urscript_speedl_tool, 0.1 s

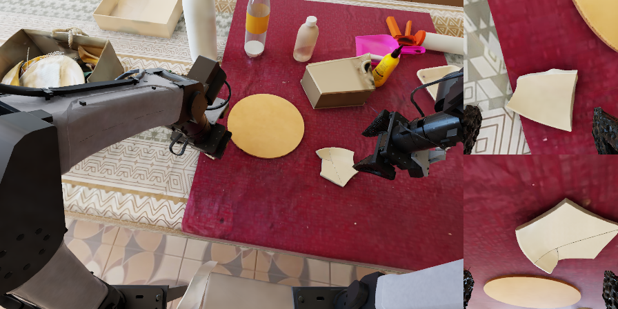R 306 481 259, -34 91 22, -43 6 -90, 93. L -58 520 293, 9 98 20, 92 -1 -40, 80. Camera 551, 1 89 46, 100 -1 0

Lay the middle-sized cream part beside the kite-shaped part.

speedl(in_tool([0.000, 0.000, 0.000, 0.00, 0.00, 0.00]), a=5) # right
rq_move(0) # right
speedl(in_tool([0.002, 0.002, 0.028, 0.00, 0.00, 0.00]), a=5) # left
rq_move(38) # left
